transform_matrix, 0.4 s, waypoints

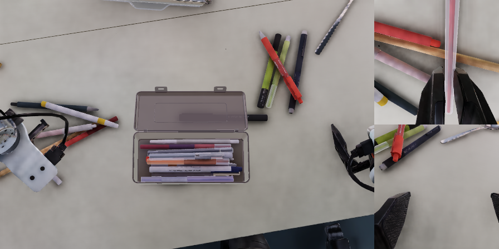R 275 -320 35, 89 13 -44, 22 -97 15, 82. L 312 229 13, 0 -1 -100, -59 81 -1, 9. Camera 142 -15 844, 20 -3 -98, -15 -99 0
right matrix: 0.408 0.217 0.887 0.275 0.226 -0.965 0.132 -0.320 0.885 0.146 -0.442 0.035; gripper: 0.082
left matrix: -0.808 -0.590 0.005 0.312 -0.590 0.808 -0.011 0.229 0.003 -0.011 -1.000 0.013; gripper: 0.009

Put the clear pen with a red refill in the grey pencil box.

right matrix: 0.408 0.217 0.887 0.275 0.225 -0.965 0.133 -0.320 0.885 0.146 -0.442 0.035
left matrix: -0.808 -0.589 -0.004 0.310 -0.589 0.808 -0.003 0.232 0.004 0.000 -1.000 0.079; gripper: 0.000
